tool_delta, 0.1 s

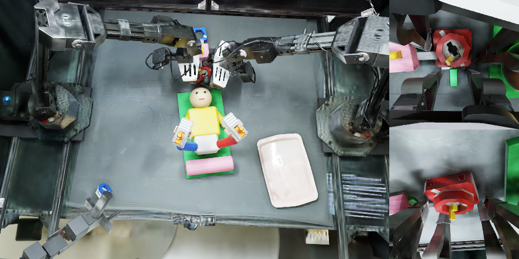R 45 883 453, -47 88 8, -20 -1 -98, 64. L 1 895 451, 0 100 -2, 6 -2 -100, 41. Camera 909, 1 96 28, 100 -1 0

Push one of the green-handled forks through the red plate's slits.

R499499498500499500505 L497500496500499500525
